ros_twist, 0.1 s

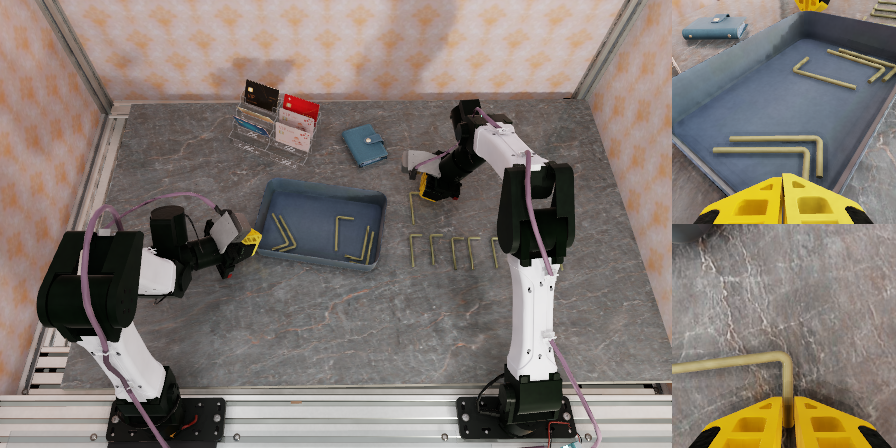R 474 -190 13, 5 45 -89, 100 -9 1, 6. L 336 169 55, 47 -80 -36, -87 -49 -6, 0. Camera -149 9 952, 50 0 -87, -1 -100 0

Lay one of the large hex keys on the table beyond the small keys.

right_twist: {linear: {x: -0.002, y: 0.003, z: 0.083}, angular: {x: 0.00, y: 0.00, z: 0.00}}
right_gripper: {position: 0.019}
left_twist: {linear: {x: 0.000, y: 0.000, z: 0.000}, angular: {x: 0.05, y: 0.00, z: 0.00}}
left_gripper: {position: 0.000}
